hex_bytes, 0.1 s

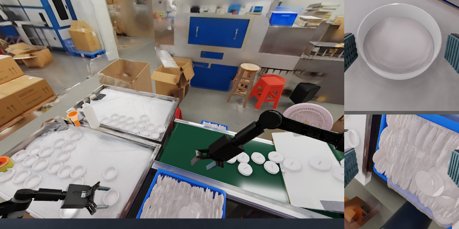R 121 600 331, -56 83 0, 83 56 -1, 83. L -355 840 278, 72 67 18, 26 -2 -97, 81. Base. Camera 838, -1 65 76, 100 1 0

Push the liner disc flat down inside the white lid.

80080080080080080000084D8057A5800800800019800800800
